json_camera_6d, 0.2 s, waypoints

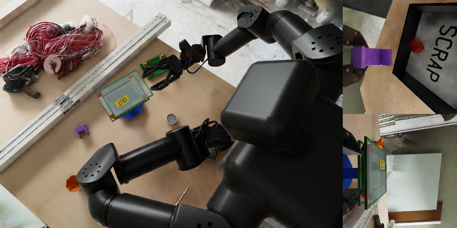R -99 -133 913, -83 53 -14, -55 -80 23, 60. L 260 105 898, 72 14 68, -8 -96 29, 26. Camera 964, 0 -27 -96
{"right": {"position": [-0.099, -0.133, 0.913], "rotation": [-0.006, -0.270, -0.963, -0.551, -0.803, 0.229], "gripper": 0.060}, "left": {"position": [0.260, 0.105, 0.898], "rotation": [-0.690, 0.259, 0.676, -0.079, -0.955, 0.286], "gripper": 0.026}}

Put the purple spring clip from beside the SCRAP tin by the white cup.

{"right": {"position": [-0.108, -0.129, 0.909], "rotation": [-0.002, -0.269, -0.963, -0.552, -0.803, 0.225], "gripper": 0.060}, "left": {"position": [0.236, 0.083, 0.900], "rotation": [-0.674, 0.338, 0.657, -0.189, -0.939, 0.288], "gripper": 0.000}}
